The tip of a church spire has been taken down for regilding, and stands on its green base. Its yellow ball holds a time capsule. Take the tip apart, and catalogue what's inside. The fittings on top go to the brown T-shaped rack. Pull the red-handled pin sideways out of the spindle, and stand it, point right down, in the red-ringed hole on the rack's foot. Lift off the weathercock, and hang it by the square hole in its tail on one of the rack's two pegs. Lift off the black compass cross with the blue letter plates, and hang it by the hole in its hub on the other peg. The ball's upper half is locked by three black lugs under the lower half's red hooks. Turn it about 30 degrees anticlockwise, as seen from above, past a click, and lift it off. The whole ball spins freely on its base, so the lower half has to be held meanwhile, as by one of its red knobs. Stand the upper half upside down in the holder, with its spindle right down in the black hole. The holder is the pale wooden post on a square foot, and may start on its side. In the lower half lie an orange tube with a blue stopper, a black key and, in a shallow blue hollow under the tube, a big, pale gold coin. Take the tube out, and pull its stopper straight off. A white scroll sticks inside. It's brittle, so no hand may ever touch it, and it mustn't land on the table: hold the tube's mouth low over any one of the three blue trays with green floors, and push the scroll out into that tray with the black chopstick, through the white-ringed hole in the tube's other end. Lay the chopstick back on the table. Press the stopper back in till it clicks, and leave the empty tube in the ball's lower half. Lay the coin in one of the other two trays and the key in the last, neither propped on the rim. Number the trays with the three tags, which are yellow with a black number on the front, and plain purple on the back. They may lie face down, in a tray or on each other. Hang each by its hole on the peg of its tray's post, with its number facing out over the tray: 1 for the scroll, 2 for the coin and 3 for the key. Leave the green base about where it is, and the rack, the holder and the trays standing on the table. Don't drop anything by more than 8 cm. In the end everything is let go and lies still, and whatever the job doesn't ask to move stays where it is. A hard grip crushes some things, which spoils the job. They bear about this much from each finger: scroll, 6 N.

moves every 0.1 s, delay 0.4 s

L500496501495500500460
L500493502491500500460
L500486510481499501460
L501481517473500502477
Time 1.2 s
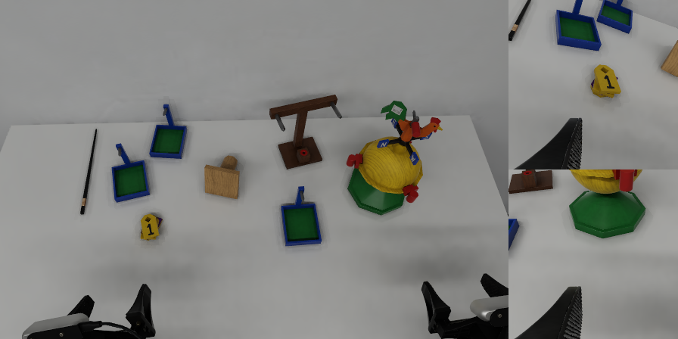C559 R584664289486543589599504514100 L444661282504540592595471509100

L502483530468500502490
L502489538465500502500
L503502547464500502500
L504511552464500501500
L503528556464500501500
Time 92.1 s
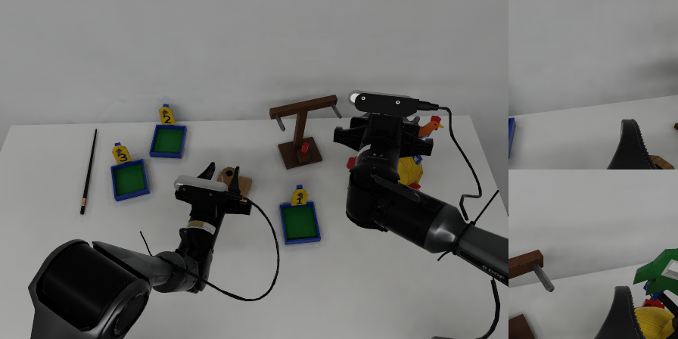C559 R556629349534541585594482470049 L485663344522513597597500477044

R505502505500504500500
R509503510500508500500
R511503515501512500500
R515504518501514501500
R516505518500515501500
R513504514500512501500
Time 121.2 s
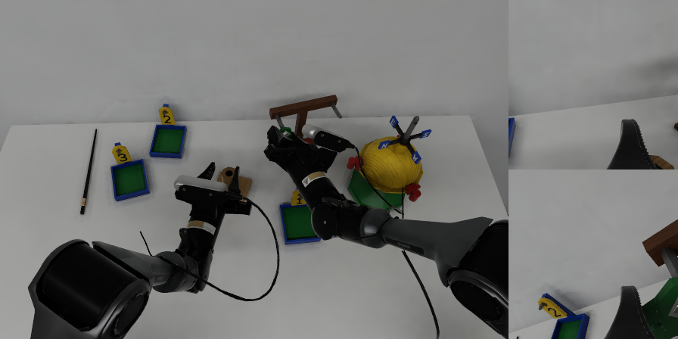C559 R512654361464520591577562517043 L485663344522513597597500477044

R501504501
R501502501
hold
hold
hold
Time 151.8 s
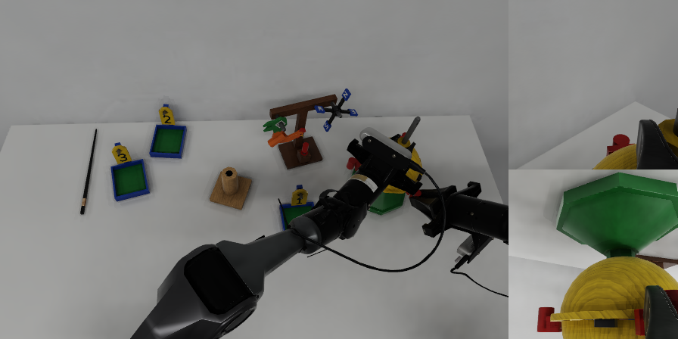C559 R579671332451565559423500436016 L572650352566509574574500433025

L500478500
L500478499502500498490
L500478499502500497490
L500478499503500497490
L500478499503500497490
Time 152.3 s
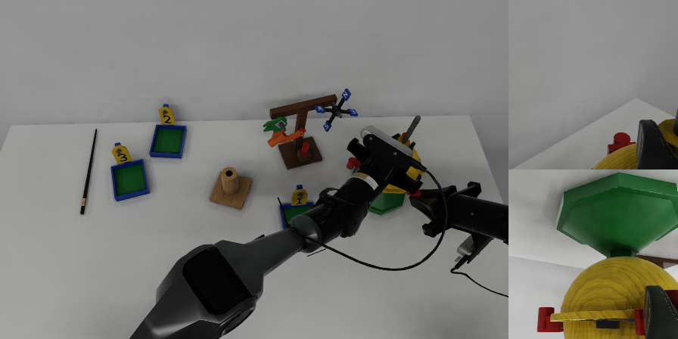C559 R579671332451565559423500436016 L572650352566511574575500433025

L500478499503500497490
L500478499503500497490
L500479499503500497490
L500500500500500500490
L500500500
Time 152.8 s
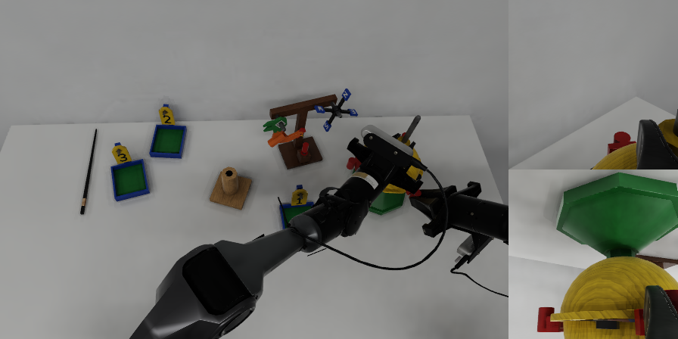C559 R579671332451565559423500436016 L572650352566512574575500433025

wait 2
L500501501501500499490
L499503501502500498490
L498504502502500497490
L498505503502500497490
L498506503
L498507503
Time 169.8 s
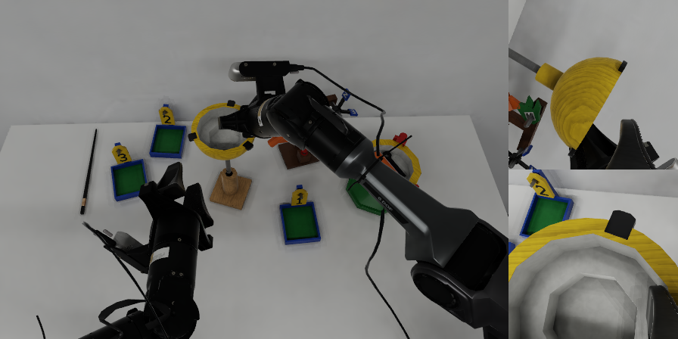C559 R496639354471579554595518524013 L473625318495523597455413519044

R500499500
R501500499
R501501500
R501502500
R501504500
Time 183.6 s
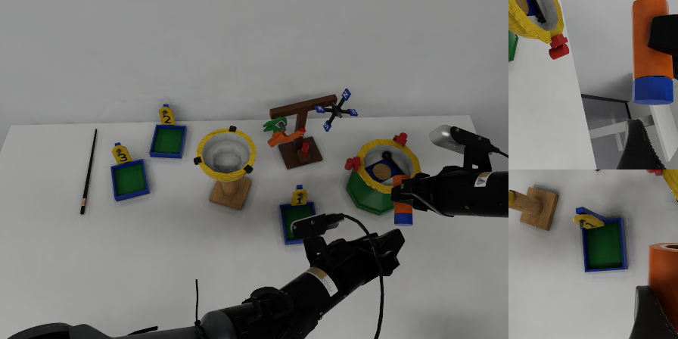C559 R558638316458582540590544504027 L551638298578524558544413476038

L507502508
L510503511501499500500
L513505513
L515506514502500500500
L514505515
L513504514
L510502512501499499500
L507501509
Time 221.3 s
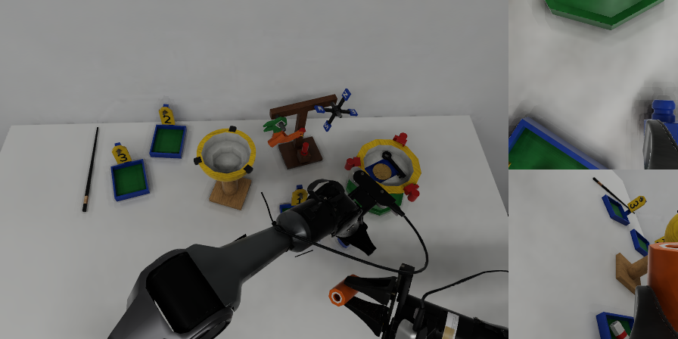C559 R535655283414526544512426566027 L547681319532592525561501421017

L501499496
L501498496
L500499497
hold
hold
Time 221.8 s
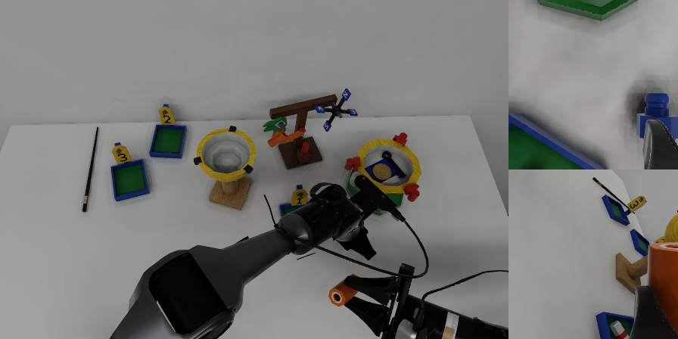C559 R535655283414526544512426566027 L547682318531592524560500420017

hold
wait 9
L500500500500500500525
L500500500500500500525
L500500500500500500513
hold
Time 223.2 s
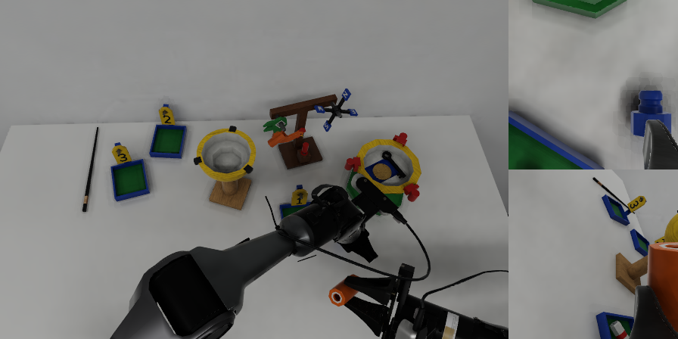C559 R535655283414526544512426566027 L547682317531592523560500420017

hold
hold
hold
L500504501
L499508502499500501500
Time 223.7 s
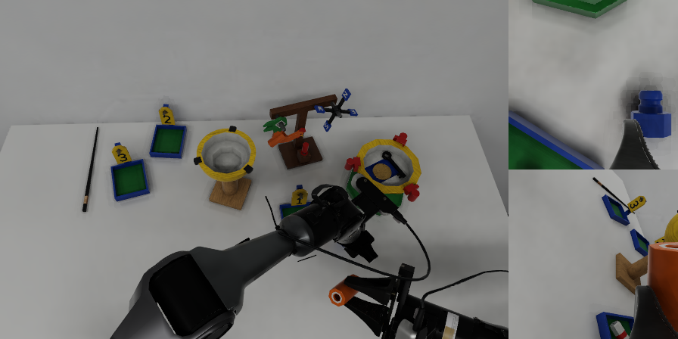C559 R535655283414526544512426566027 L547682317531592523560500420042

L499516504499499503500
L498524505498499504500
L498528505498499504500
L499528504498499503500
L500520505
L501514506
L502508506
L502505507
L501504506
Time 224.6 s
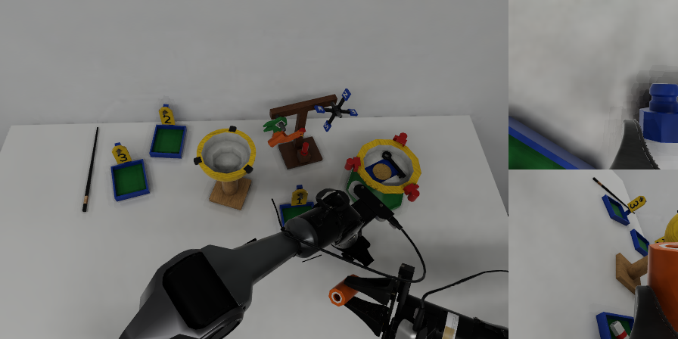C559 R535655283414526544512426566027 L547690316526594520560500420042

L500505506
L501505506
L501505505
L501504504
L501501504
L500500503
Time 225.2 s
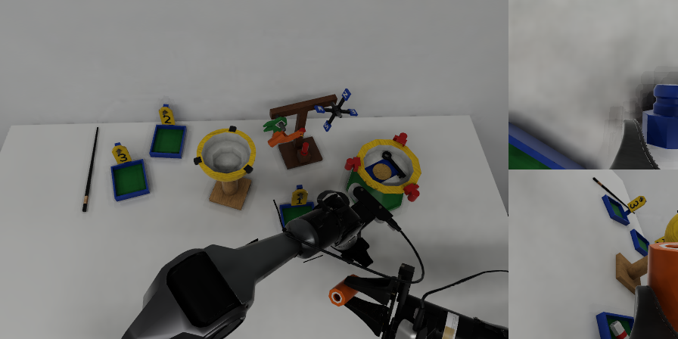C559 R535655283414526544512426566027 L547692316526594520560500420042

L500499501
hold
hold
hold
L500500500500500500494
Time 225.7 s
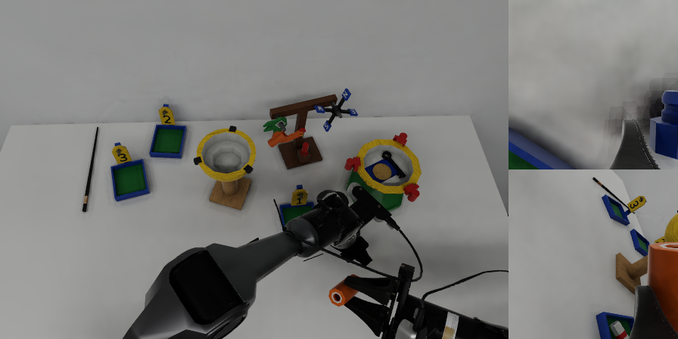C559 R535655283414526544512426566027 L547693317527594520561500420042

L500500500500500500494
L500500500500500500488
L500500500500500500488
L500500500500500500488
L500500500500500500488
L500500500500500500488
L500500500500500500494
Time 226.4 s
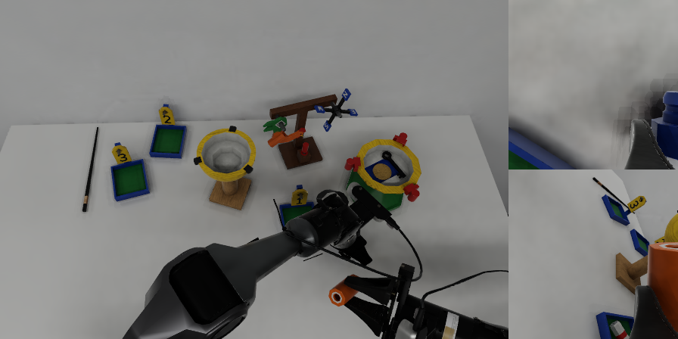C559 R535655283414526544512426566027 L547693317527594521561500420030

L500500500500500500494
L500494499500500500494
L501488499500500500504
L504480495500505500500
L507473490500510500500
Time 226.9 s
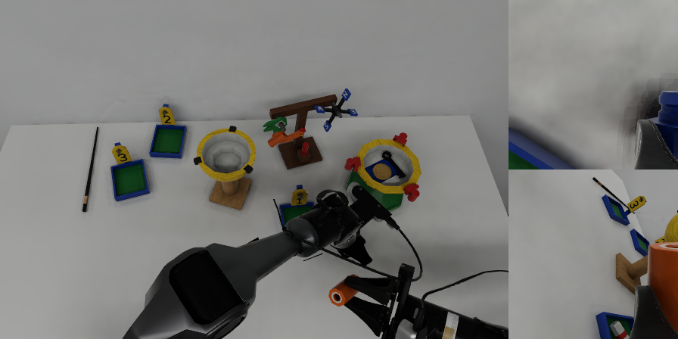C559 R535655283414526544512426566027 L547693317527594521561500420026

L514474480501523500500
L522477470501532500500
L527484463501539499500
L528488460501541498500
L523502467500534499500
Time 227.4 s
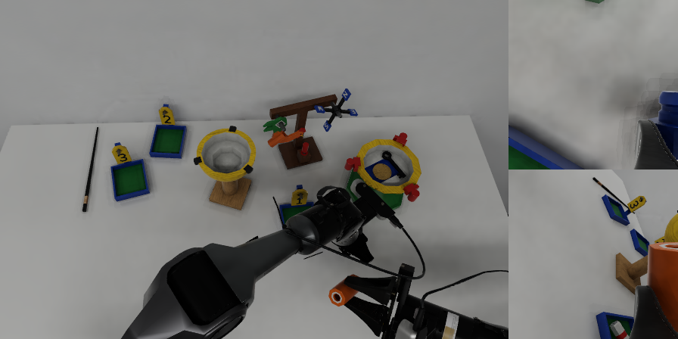C559 R535655283414526544512426566027 L548689317527594520555501417026

L517515473499526500500
L510524482498515502500
L505528488497508502500
L503520492497503501500
L503512494
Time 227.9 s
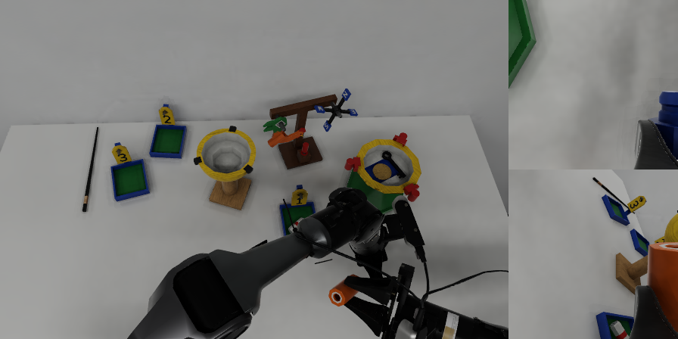C559 R535655283414526544512426566027 L558684307536593507510504401027

L503505495
L502503495
L501503494
L501503494
L501503494
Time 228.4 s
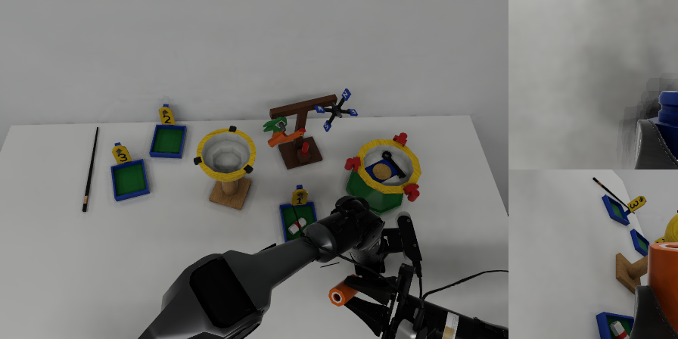C559 R535655283414526544512426566027 L559692305534594502502502400027

L501502494
L500502495
L500502496
L501501497
L501501498
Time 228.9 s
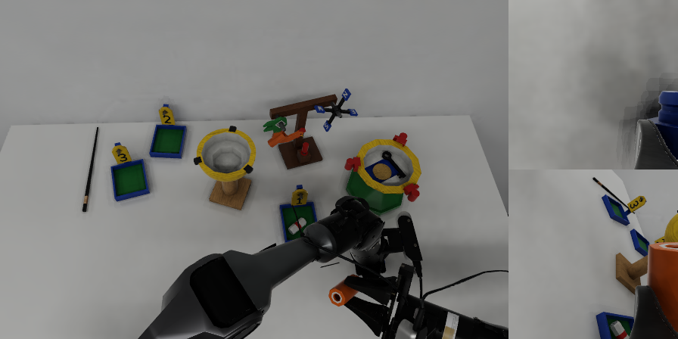C559 R535655283414526544512426566027 L560692305535594502502502400027

hold
hold
hold
hold
L500499500500500500517
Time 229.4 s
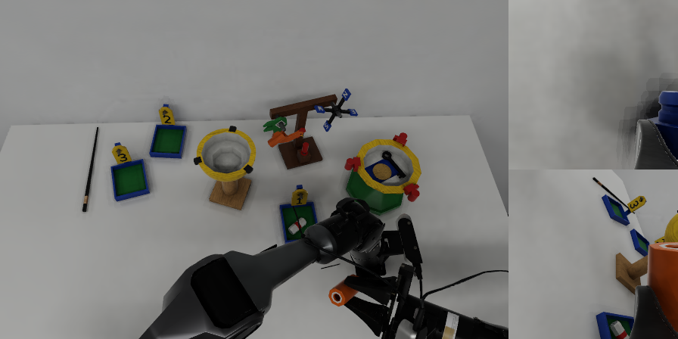C559 R535655283414526544512426566027 L560693304535594501501500400027

L500499500500500500517
L500499500500500500510
hold
hold
hold
R501495499504499500490 L499495501
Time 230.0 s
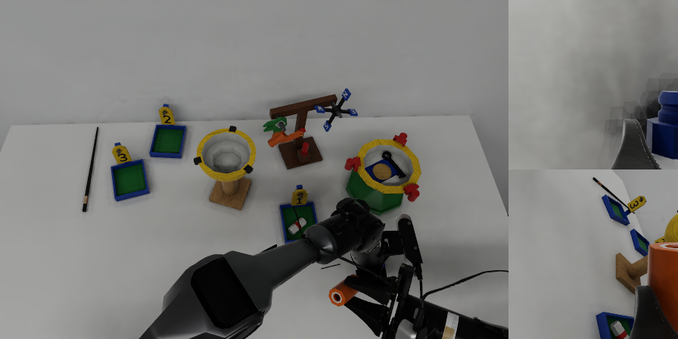C559 R535655283414526544512426566027 L560693304535594501501500400042

R501489498508499500490 L498491501
R501478493518496499490 L496480502502499499500
R501469489526494498490 L495470504503499497500
R505464490528497499490 L491466514508495495500
R509461492527501502490 L485470524512491495500
R514461500517506508490 L478483545519484494500
R518464506508510513490 L473492561524479492500
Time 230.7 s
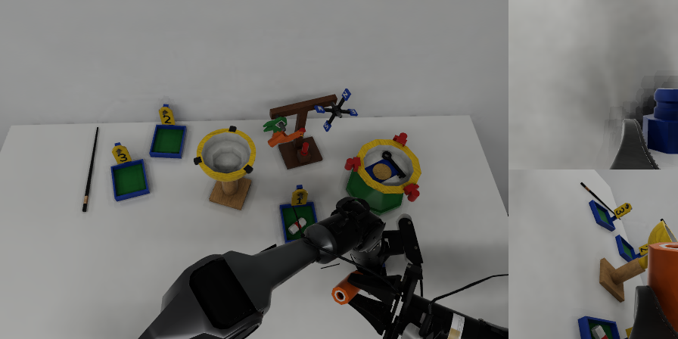C559 R536650283413519546513419558027 L559690304535594501501501400042

R516473508501509514490 L473494561525480486500
R513479507498508513490 L477492555525485481500
R509487505498505509490 L486490526517496476500
R505494503498503505490 L494489501510505473500
R502499501 L503487486504509475500
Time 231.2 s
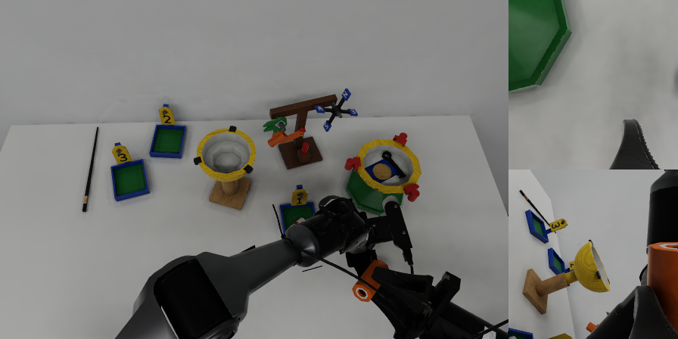C559 R540635282416497553523408532027 L552683315539588526517521404042

L508489478496511479500
L514490464489518479500
L521493457483523480500
L526495456480525481500
L521498465482520487500
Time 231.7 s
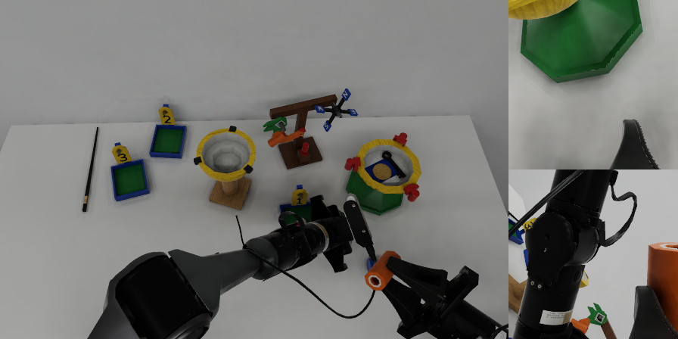C559 R543630284419490558534412532027 L547683321559568543530532410042

L514502473485516492500
L506501486491509496500
L502500495495504498500
hold
hold
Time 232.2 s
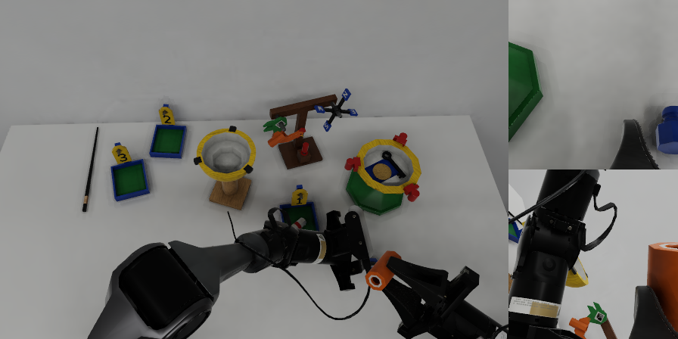C559 R543630284420490559534412532027 L557681306583555511508508401042

L498501501
L498501501
hold
hold
hold
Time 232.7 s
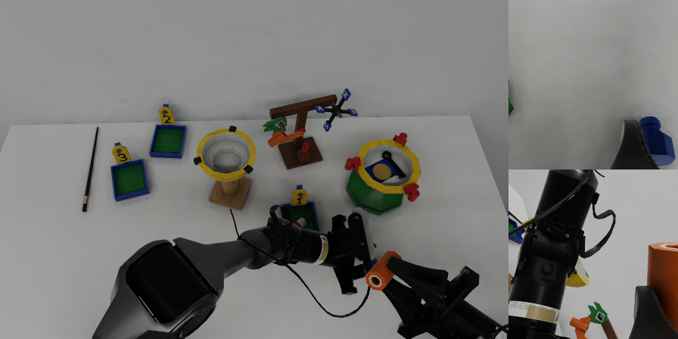C559 R543630284420490559534412532027 L558681304585553504503503400042

hold
hold
L501504500500500500495
L502508500499501500495
L504516501
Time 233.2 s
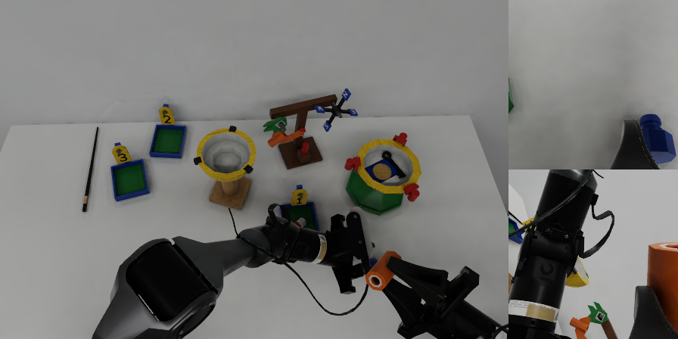C559 R543630284420490559534412532027 L558682304585553503503502400042

L505521501498501499500
L506523500
L507521499
L506514500
L506508500
L505502499
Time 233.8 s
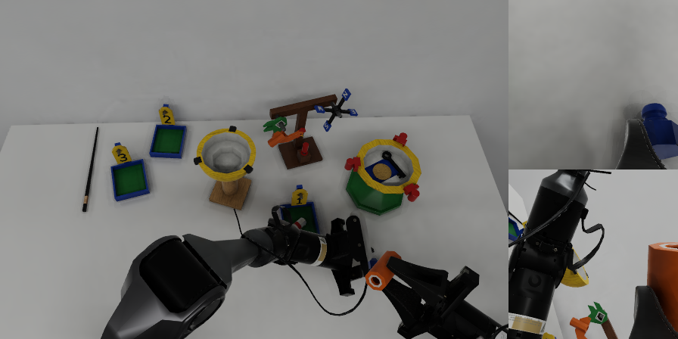C559 R543630284420490559534412532027 L559688303585553501501499400038

L504499498
L504498497
L503498497
L503498497
L503498497
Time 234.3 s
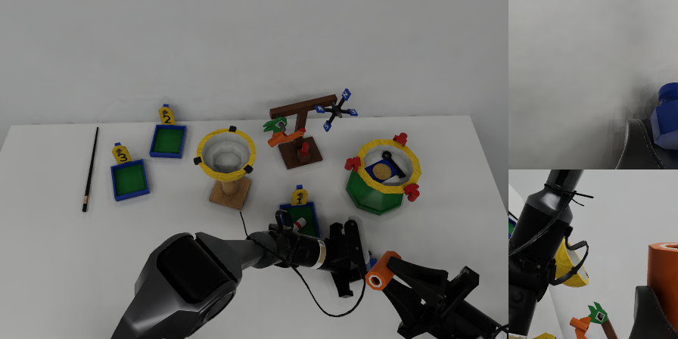C559 R543630284420490559534412532027 L560694304585553501502499400038

L503498497
L502499498
hold
hold
hold
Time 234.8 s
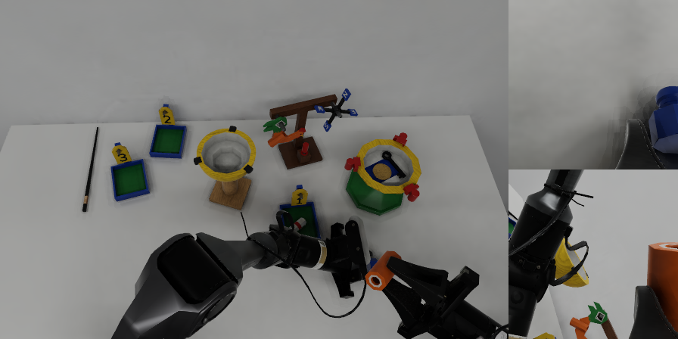C559 R543630284420490559534412532027 L560693304585553501502499400038

L500500501500501500462
L500500501500501500462
L499500500500500500474
L499501500499500500474
L498501500499500500474
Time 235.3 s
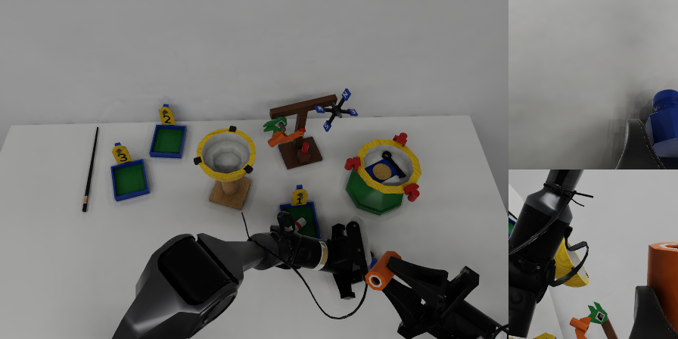C559 R543630284420490559534412532027 L561693304585552501502499400032

R502499505496501503490 L498496500
R504499510492503506490 L498492500
R508499519483505513490 L498486500
R511498527476508519490 L498480501500500501490
R515498534470510525490 L498482502
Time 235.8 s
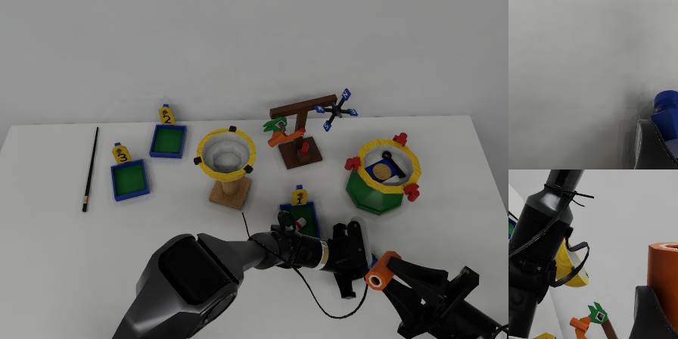C559 R543630284420490559535412533027 L561693304586552501501499400026

R517499537468512528490 L498487503
R518503537468512529490 L498492505
R519505538468513530490 L498494506
R520507536469514531490 L499495505
R520508535470515531490 L499494505
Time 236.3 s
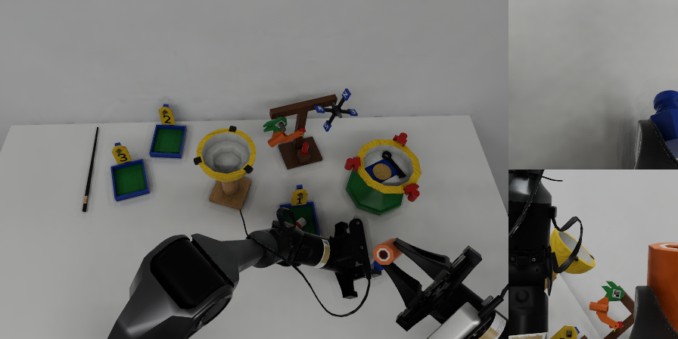C559 R547631293428493569556435552027 L561689302585552498500497400026

R521510533471515531490 L499494505
R521512531473515532490 L499496504
R520513529474515533490 L499498503
R521514528475517533490
R521516527476518533490
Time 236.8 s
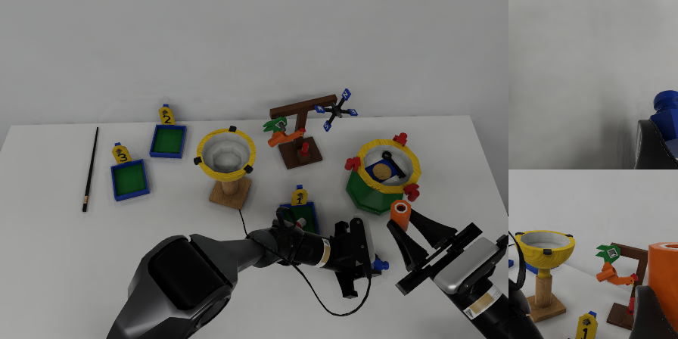C559 R554634306442501582581486557027 L561688302585553498500498400026

R521519526476518533490
R520521523477519533490 L500493503497496497490
R520522521478520533490 L499486506494493495490
R520523519480520532490 L496470513488486490490
R518522518482520531490 L495457517482480485490
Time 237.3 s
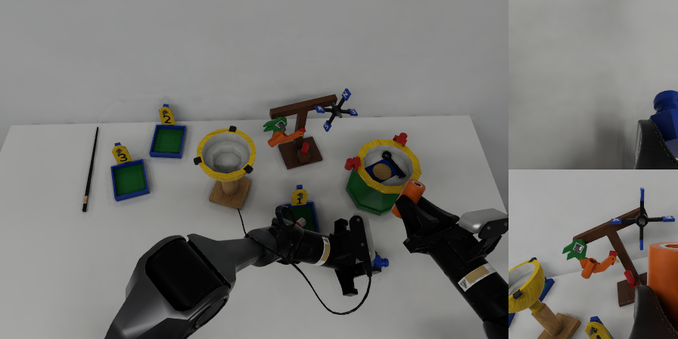C559 R562641318461516591582550527027 L560687303585553500501499400026

R514517514486516524490 L492446521477476481490
R510512511490512518490 L490442523476475478490
R506506507495507509490 L492450522480479480490
R503502505498503503490 L496459520484483483490
R502499504 L505475514490491490490
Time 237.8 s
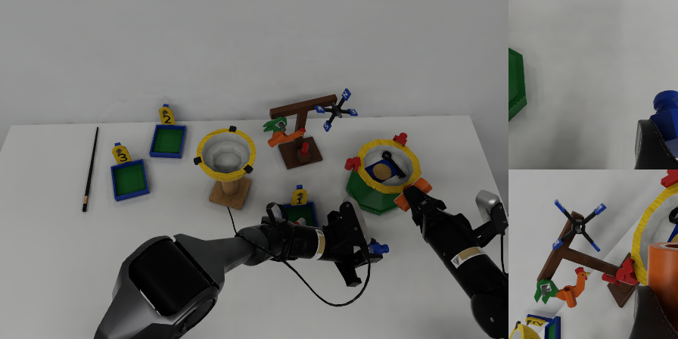C559 R570652325476533591553584484027 L559677308589544509517486402026

R500498504 L511486508494496495490
R500498504 L512492504498499497490
R500498504 L511497502
R500499503 L509503499
R500499502 L506506498
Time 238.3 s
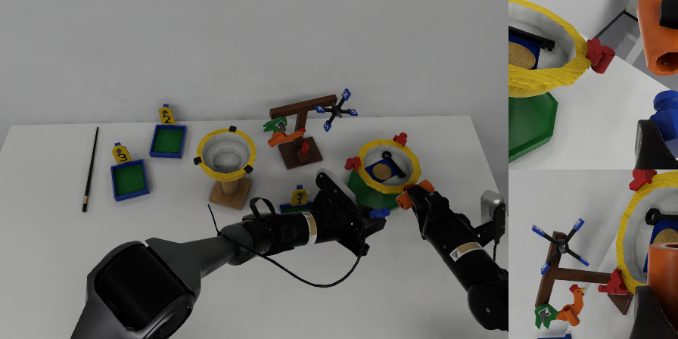C559 R572654326480537591540588473027 L557660317593527526535460415026

L505506497
L504506496
L504506496
L504506496
L503505497
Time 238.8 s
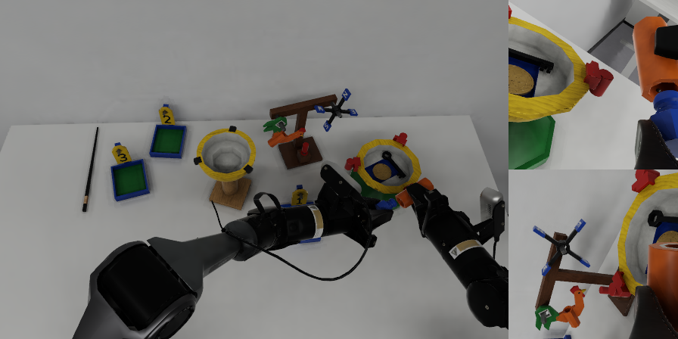C559 R572654327480537591541587473027 L559657319593525527535459416026

L502502499
hold
hold
hold
hold
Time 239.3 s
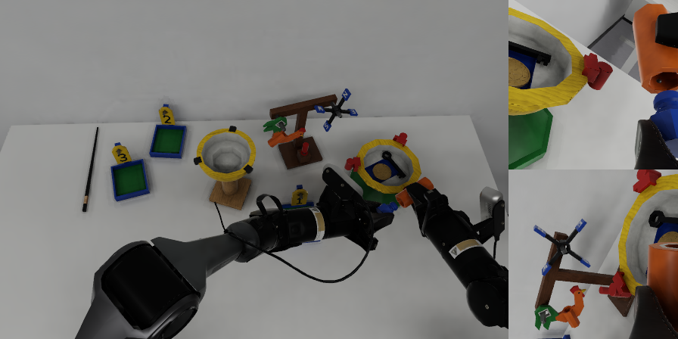C559 R571654327480537591541587474027 L560659318593526526535459416026

L502498500
L503497501499501499490
L506496503
L508497504498500499490
L509497504
R499501499 L511498505
R497504498499498499490 L510494504501501500490
R496505497499497499490 L509491503
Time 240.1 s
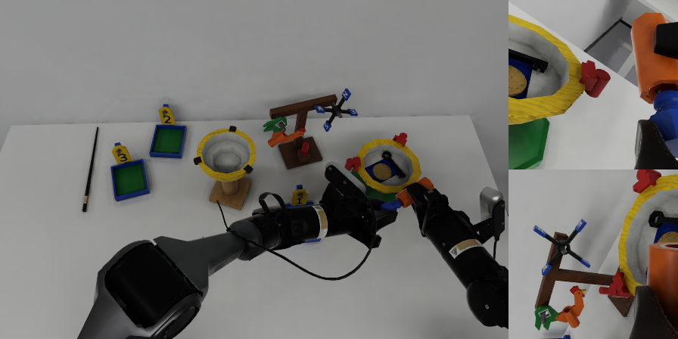C559 R572654327480537591541587474027 L561658319594524525534457416026

R494508495497496499490 L507487502502501498490
R491511493496495498490 L506482501502500496490
R492513492496496498490 L505483500502501496490
R491514491496496497490 L505482500502501495490
R492513492496496497490 L505481500502501495490
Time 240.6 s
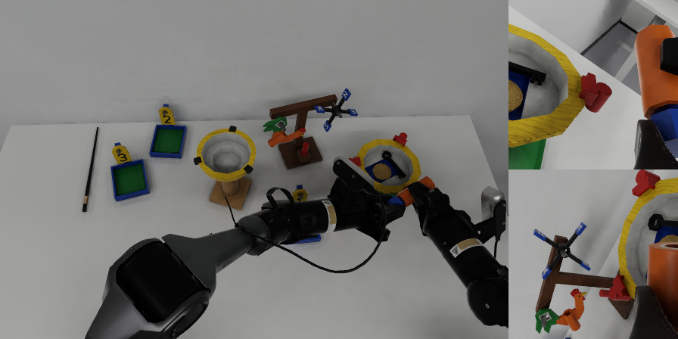C559 R572654328481537591541587473027 L565657321594525525534456417027

R492513491496495497490 L504482499502501496490
R491513491495495497490 L504482499502501496490
R492513491495495497490 L505482499502501496490
R492513491496495497490 L505482499502501496490
R492513491495495497490 L504482499502501496490
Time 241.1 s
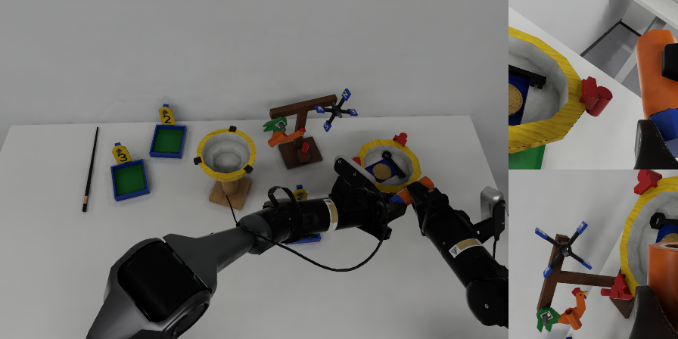C559 R572654328480536591540588474027 L565657321594525526534456417027

R492513491495495497490 L504482499502501496490
R491513491495495497490 L505482499502501496490
R494511493496496498490 L504486499502501497490
R496508495497497498490 L502489499502501498490
R498505496498498499490 L501494500502501499490
R501502498500500500490 L499500500501500500490
R502501499 L499502500501500501490
R502499500501500500490 L498503500
L498503500
L498503500
L498503500
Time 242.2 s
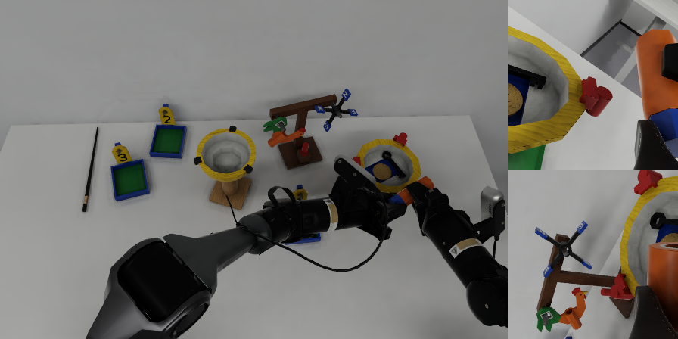C559 R572654328480536591540588474027 L565657321594525526534456417027

L498503500
L498503500
L499502500
L499502500
hold
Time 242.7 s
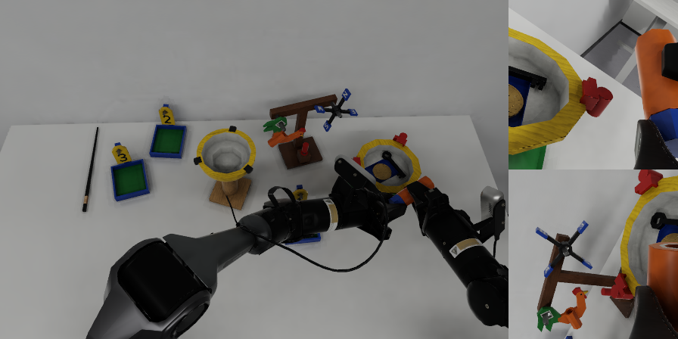C559 R572653328480536591540588474027 L565657321593524526534457417027

hold
hold
R501499500500501500518
R501499500500501500518
R501500500500501500514
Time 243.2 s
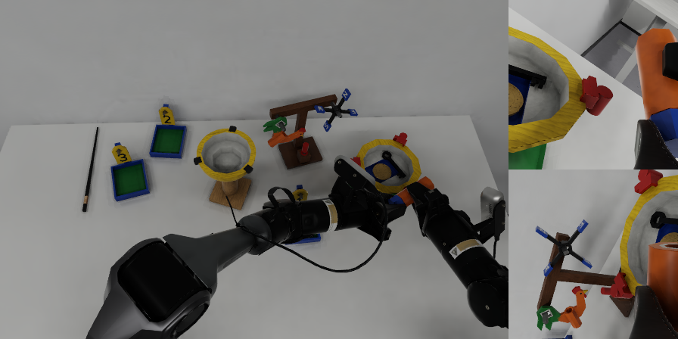C559 R572654328480536591541588474027 L565657321594525526534457417027

R500500499
L500497501
L500497501
L500498500
R499499495 L501498500
R499498490499499499500 L501498500
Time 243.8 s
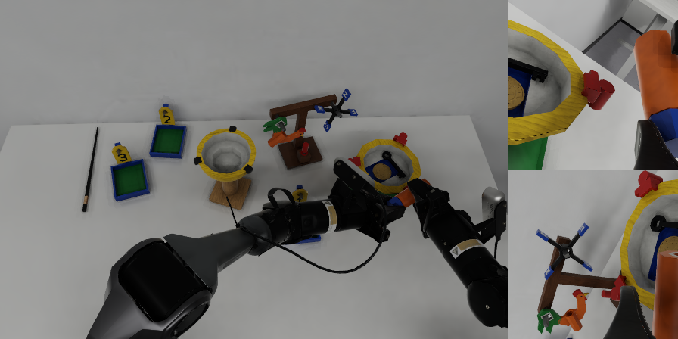C559 R572653328481536591540588474043 L565658321593525525534456417027

R501496482 L500498501
R503494476498499498500 L500498501
R497484480498495495500 L496495497
R491475487498491493500 L493493492499501500490
R482461500498485487500 L479489484498500501490
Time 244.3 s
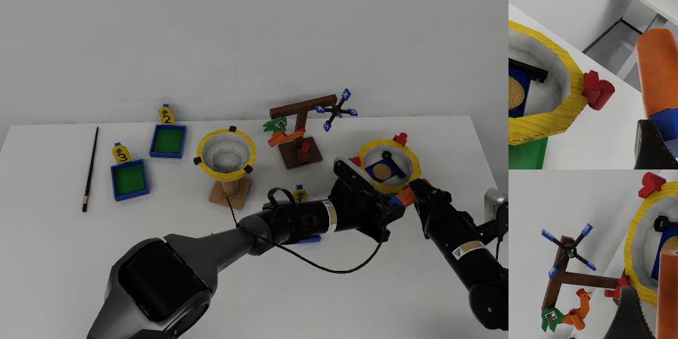C559 R572652326481535592541588475043 L565658321593525525534457417027

R477449509499481481500 L467484478497499502490
R480456516497479474500 L457480491498496501490
R485469520494479469500 L451477509499492499490
R490491525490478466500 L448477533501487498490
R494510529486479466500 L446477547502484497490
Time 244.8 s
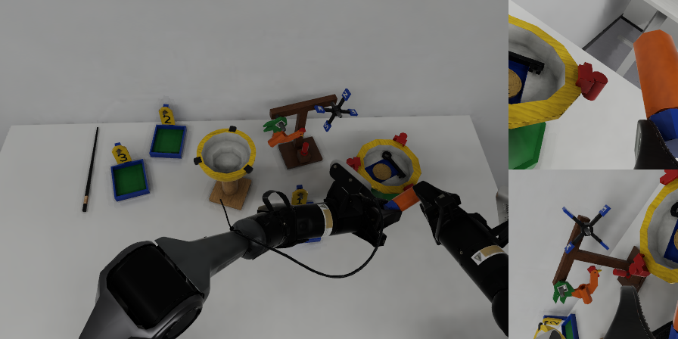C559 R569641321473537589550584480043 L561657317593527525535456417027

R499520530484478466500 L444475552503483497490
R503524530483478467500 L441475552504483497490
R510525529483476466500 L438475548504482497490
R515528528482475467500 L436476545504482498490
R520536527480475469500 L434477540504482498490
